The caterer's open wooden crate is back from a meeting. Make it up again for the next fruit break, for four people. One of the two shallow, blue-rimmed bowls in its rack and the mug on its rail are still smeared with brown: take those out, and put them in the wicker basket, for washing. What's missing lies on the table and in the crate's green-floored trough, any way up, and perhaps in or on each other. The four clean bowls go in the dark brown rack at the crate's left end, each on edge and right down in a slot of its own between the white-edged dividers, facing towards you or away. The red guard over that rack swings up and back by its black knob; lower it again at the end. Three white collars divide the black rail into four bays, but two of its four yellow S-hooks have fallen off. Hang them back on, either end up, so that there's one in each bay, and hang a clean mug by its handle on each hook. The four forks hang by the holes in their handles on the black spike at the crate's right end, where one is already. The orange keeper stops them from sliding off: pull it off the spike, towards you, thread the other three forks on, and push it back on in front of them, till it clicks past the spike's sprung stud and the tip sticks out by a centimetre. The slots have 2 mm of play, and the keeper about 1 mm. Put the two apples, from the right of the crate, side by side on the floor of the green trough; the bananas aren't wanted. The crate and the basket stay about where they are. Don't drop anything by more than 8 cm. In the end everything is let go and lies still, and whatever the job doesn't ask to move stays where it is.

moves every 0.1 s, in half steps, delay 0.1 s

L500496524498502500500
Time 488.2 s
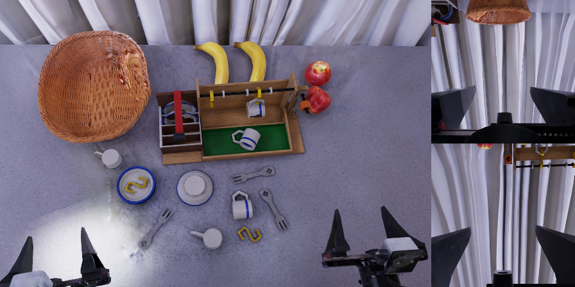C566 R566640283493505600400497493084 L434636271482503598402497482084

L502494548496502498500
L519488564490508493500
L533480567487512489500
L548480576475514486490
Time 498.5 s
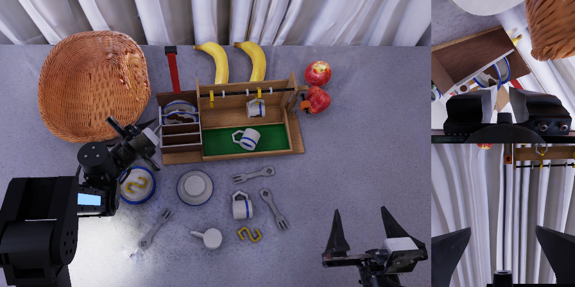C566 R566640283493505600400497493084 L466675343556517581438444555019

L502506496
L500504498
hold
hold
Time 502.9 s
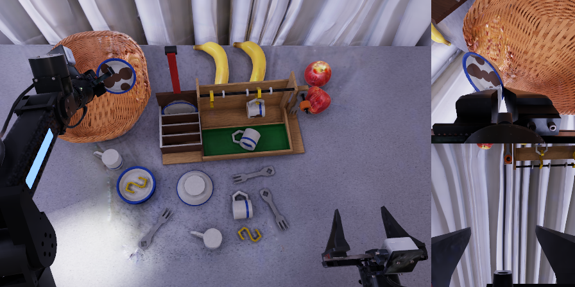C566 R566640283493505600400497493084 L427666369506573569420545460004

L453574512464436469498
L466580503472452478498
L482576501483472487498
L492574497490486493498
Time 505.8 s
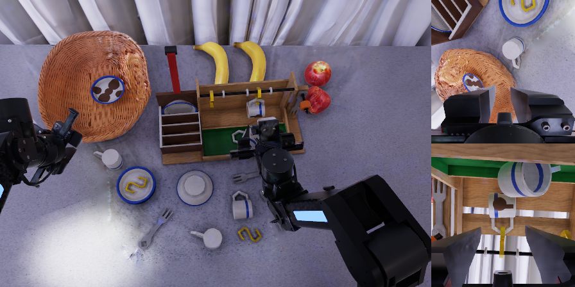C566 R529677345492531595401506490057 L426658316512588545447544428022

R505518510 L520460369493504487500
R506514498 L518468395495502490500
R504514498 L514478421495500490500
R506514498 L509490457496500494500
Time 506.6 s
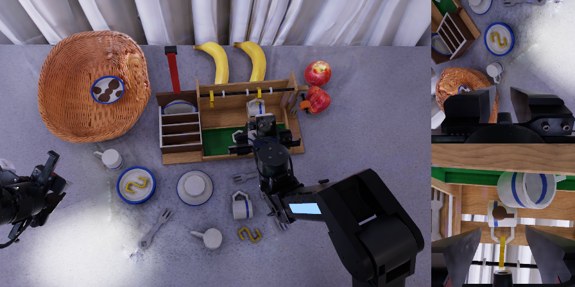C566 R529679346494533594401506491057 L428651294519589542450546426022

L504500496
L502500496
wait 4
R501506516
R500512532
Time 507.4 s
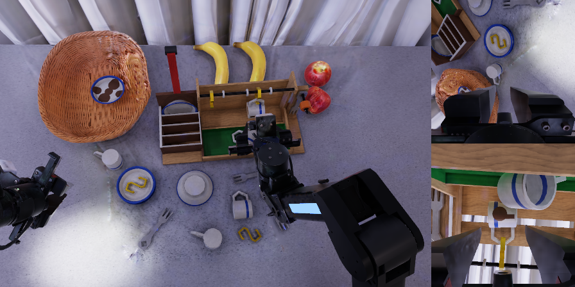C566 R529680348494533594401506491057 L429651294519589542450546426022

R499514534
R496514528
R494510524
R494508522
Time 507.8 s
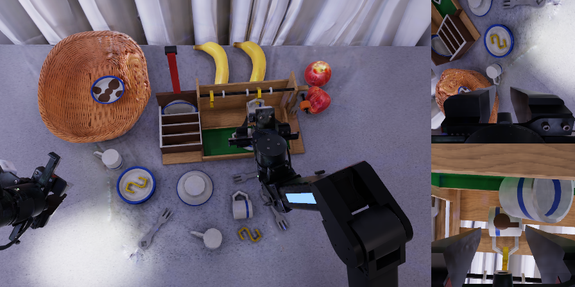C566 R530682354495533594400506493057 L429651294519589542450546426022

R497506514
R496504504
R496502500
R496500500
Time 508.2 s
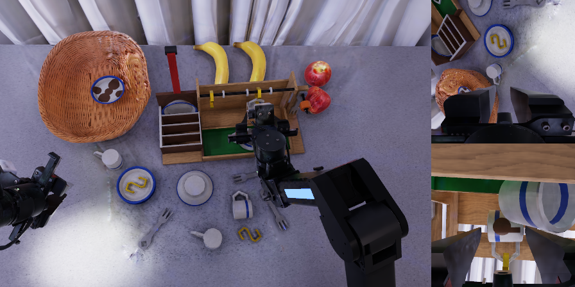C566 R530683355495533594400506493057 L429651294519589542450546426022

R496500500
R496500500
hold
hold
hold
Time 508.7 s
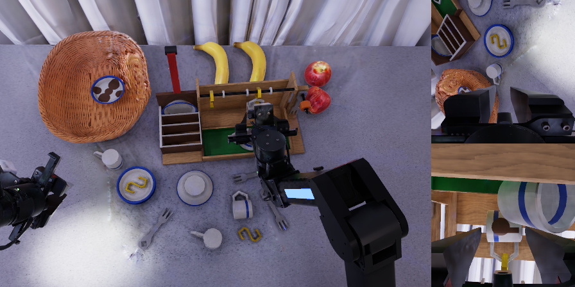C566 R529683355494533594401506492057 L429651294519589542450546426022

hold
R500500500502500500460
R500500502502500500460
R500500502502500500460
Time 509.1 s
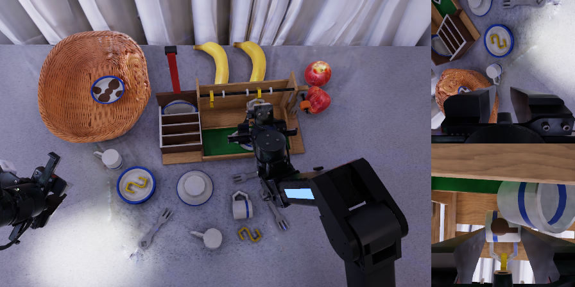C566 R529683355494533594401506491044 L429651294519589542450546426022

R500500502500500500460
R500500500500500500460
hold
R500496494492500499490
R501492486484500497490
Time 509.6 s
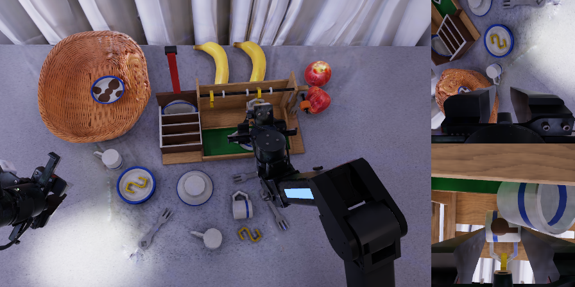C566 R529683355494534594401507491044 L429651294519589542450546426022

R502490478480500496490
R502488476480500498490
R500488476482500501490
R500488474482500501490
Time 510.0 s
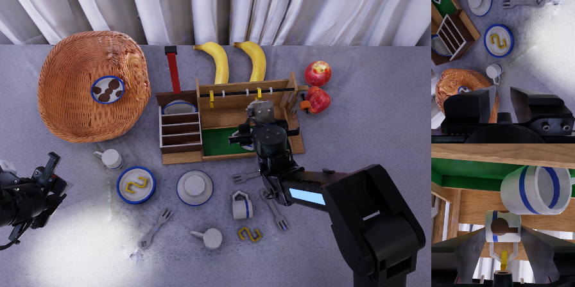C566 R530681351494545589401508490044 L429651294519589542450546426022

R500488478486500501490
R500486480490500501490
R499482488
R496478494
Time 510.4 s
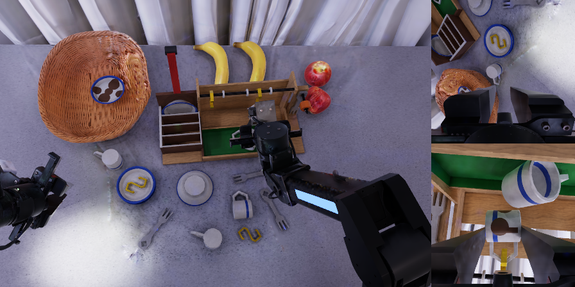C566 R530679348494552585401507489044 L429651294519589542450546426022

R498474496
R498472498
R498478500
R498488500
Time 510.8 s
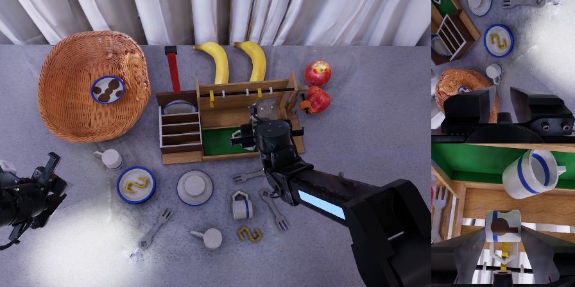C566 R530676347494552585401507489044 L429651294519589542450546426022

R496492500
R496490500
R496490502
R498490502
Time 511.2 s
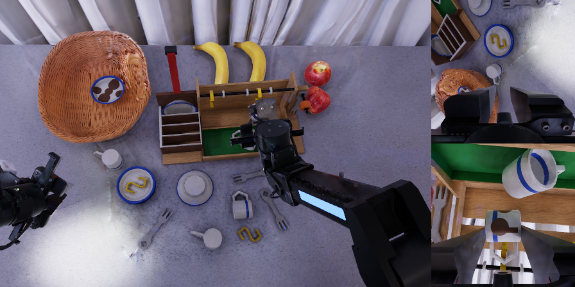C566 R530676347494552585401507489044 L429651294519589542450546426022

R498492502
R500494502
R500496500
R500496500
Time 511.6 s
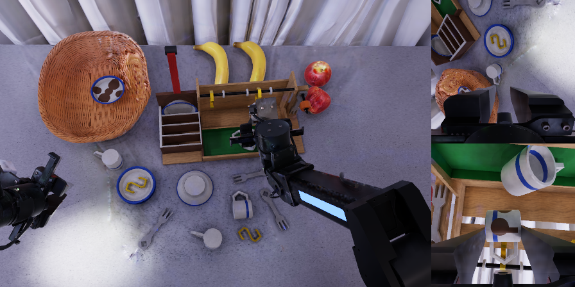C566 R530676347494552585401507489044 L429651294519589542450546426022

hold
hold
hold
R502498476 L517502513497508492500
R504496454 L532506527495514486500
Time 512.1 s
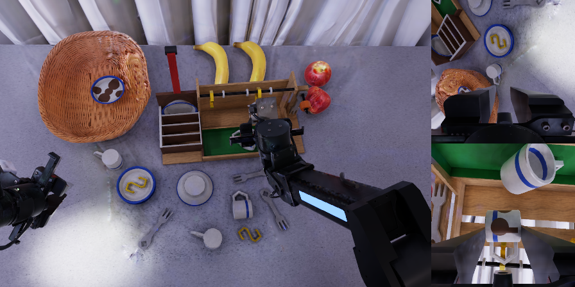C566 R530675346494552585401507489044 L429651294521589541450546426022

R487494455504488496490 L559510547494526473509
R473490466510476495490 L574510558492532467509
R444488474519454491490 L587512565489534461511
R422484476525440488490 L591512565487534457507
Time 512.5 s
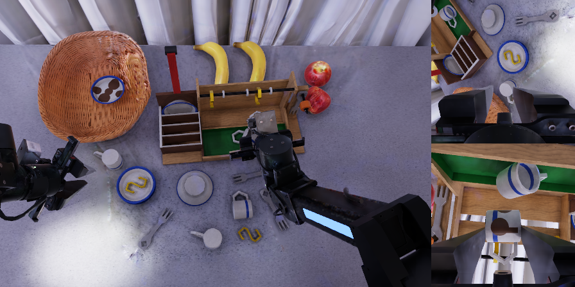C566 R526675338485548586403510477044 L442653304544585530447552433033

R406482475535430483490 L591512565487532455510
R402486472544426479490 L591512563487528455507
R400486468550426478490 L593512563485526455510
R400480468556428478490 L593512563485524455507
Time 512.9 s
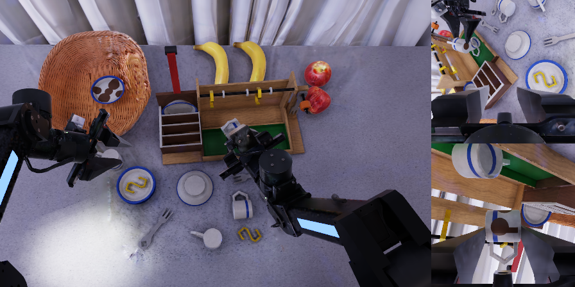C566 R509672334452532582423529443044 L458656318570570514450561438046

R404478467560432479490 L590514555485520459509
R410480467562438479490 L587514547485516461506
R430482475553452484490 L570514527488510473500
R446488478543462489490 L557518512491506483500
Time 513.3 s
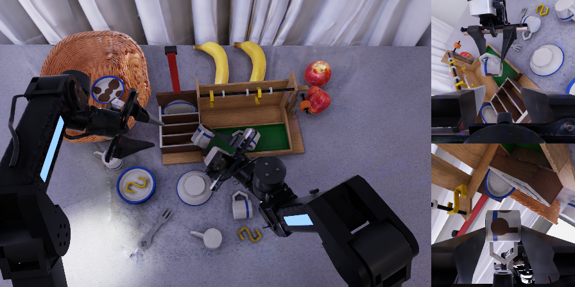C566 R493668329426513566452558435044 L474660328584554501458567439054

R471496486523480494490 L530510504495502492500
R487502491510490497490 L514504503
R494504496
R498506496
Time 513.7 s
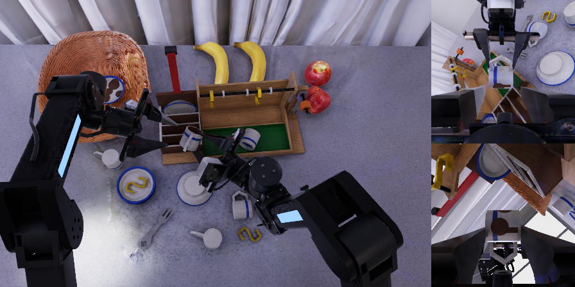C566 R489667328421508561458566438044 L477660328586551499459567438054

R498506496
R498506496
R500506498
R500504498
